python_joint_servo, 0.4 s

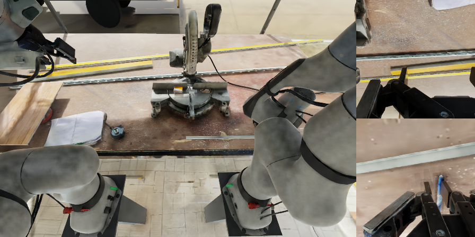R joints 94 -7 -120 -174 18 193 -35, 300 -471 24, 22 -8 -97, 18 98 -4, 21. L joints 5 -64 6 -159 2 125 7, 346 363 403, 49 1 -87, -2 100 0, 88. Camera -124 -26 705, 59 -1 -81, -2 -100 -1
right.servo_j([1.633, -0.118, -2.093, -3.044, 0.312, 3.363, -0.616])
right.gripper.move(0.021)
left.servo_j([0.091, -1.111, 0.103, -2.774, 0.027, 2.183, 0.129])
left.gripper.move(0.088)

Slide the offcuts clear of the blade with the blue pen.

right.servo_j([1.371, -0.099, -1.864, -3.050, 0.188, 3.313, -0.533])
right.gripper.move(0.035)
